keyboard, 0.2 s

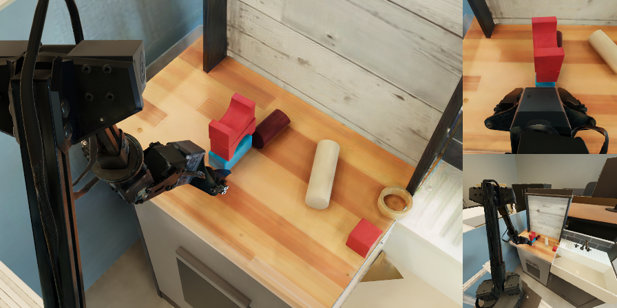R -34 636 404, 43 70 57, 79 0 -61, 49. Camera 657, 0 83 55, 100 0 0

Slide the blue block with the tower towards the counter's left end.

> d2 f3 w2 x1
